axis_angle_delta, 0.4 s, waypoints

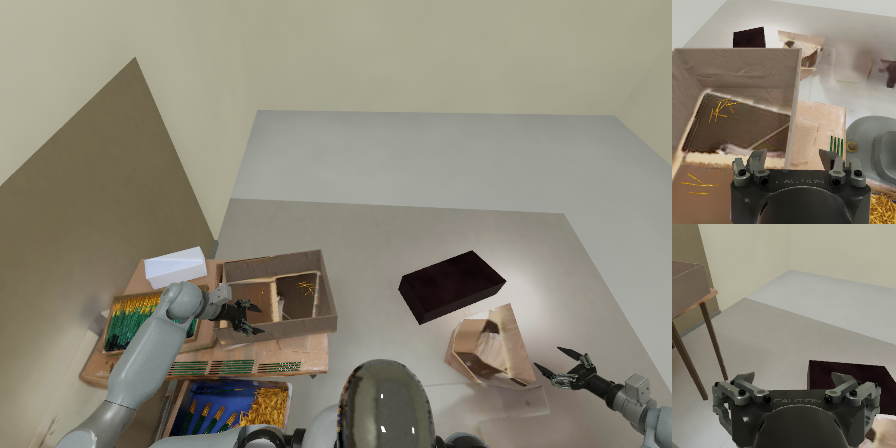R 298 -564 218, 73 39 -56, 49 -87 3, 101. L 375 319 185, 19 -55 -81, -95 -30 -2, 70. Camera -60 76 1180, 66 1 -75, 4 -100 2

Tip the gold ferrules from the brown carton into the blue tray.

left position: 1.3 -4.5 -1.4; rotation: 0.35 0.28 -0.89 8.3; gripper: 6.1
